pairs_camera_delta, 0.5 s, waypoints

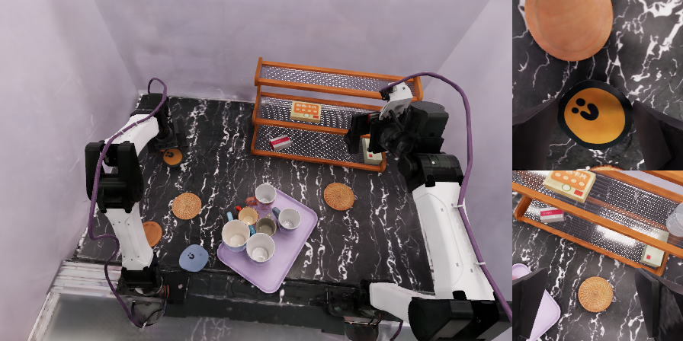R 282 -100 722, -22 -52 83, 97 -20 13, 90. L -309 -77 1007, -12 12 99, 97 -22 14, 79. Camera 893, 1 -50 -86

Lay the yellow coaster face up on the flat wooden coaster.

R: position x=+0 y=+0 z=+0 | L: position x=-30 y=-56 z=+24 rotation rx=+1.9 ry=+2.7 rz=+5.5 grip=-7
